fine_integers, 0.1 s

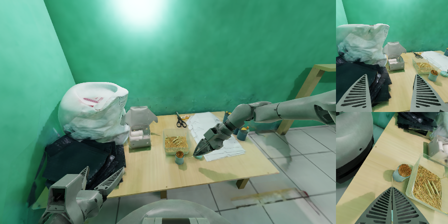R 541 -127 74, 0 56 -83, 87 42 28, 0. L 337 256 231, 93 -1 -37, -1 -100 0, 119. Base. Camera 37 27 678, 84 0 -54, 0 -100 0
54129,-12686,7427,-13713,-23801,-7300,0,33668,25580,23138,25909,-150,17603,11900,0,0,0

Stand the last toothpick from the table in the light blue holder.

54176,-12409,8167,-12833,-24588,-7864,0,33666,25582,23124,25905,-150,17610,11891,0,0,3
